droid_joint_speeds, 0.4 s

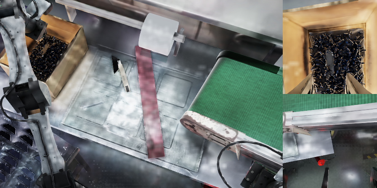R joints -13 77 99 -84 -6 -11, 276 -275 316, 49 0 -87, 0 -100 0, 98. L joints 44 139 156 -88 10 42, 385 570 196, 34 10 -94, 3 -100 -9, 39. Camera 15 -51 1154, 33 19 -92, 50 -86 0

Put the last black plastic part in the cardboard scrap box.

[0.00, 0.00, 0.00, 0.00, 0.00, 0.00, 0.00, -0.53, -0.35, -0.73, 0.28, 0.02, 0.21, 0.36]
